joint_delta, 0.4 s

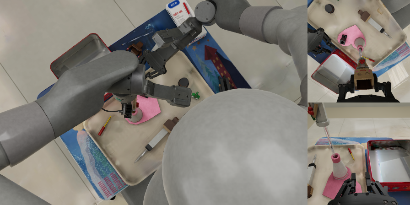R joints 36 27 -82 -38 46 -41 60, 344 -54 118, -6 94 -34, 100 7 1, 19. L joints -91 21 114 -113 -19 47 -56, 271 31 272, -1 0 -100, -76 64 1, 36. Camera 107 74 1241, 13 -9 -99, -59 -81 0

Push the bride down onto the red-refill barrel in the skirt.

R500500500500500500500501 L553483531539523489539488
